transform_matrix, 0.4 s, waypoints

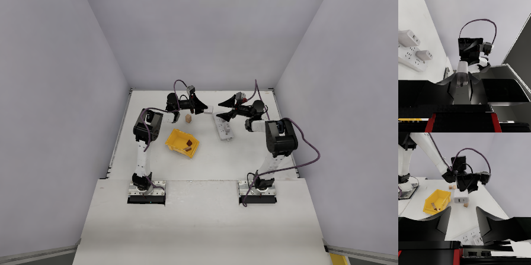R 386 -100 228, 19 98 8, 97 -20 10, 69. L 403 -19 223, 4 -100 8, -8 8 99, 29. Camera -184 18 974, 49 0 -87, 0 -100 0
right matrix: -0.112 0.975 0.193 0.386 -0.055 -0.200 0.978 -0.100 0.992 0.099 0.076 0.228; gripper: 0.069
left matrix: 0.996 -0.078 0.045 0.403 0.051 0.076 -0.996 -0.019 0.075 0.994 0.079 0.223; gripper: 0.029

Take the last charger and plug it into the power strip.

right matrix: -0.109 0.978 0.180 0.383 -0.025 -0.184 0.983 -0.092 0.994 0.103 0.045 0.231; gripper: 0.082
left matrix: 0.996 -0.078 0.046 0.403 0.052 0.076 -0.996 -0.019 0.075 0.994 0.079 0.223; gripper: 0.000
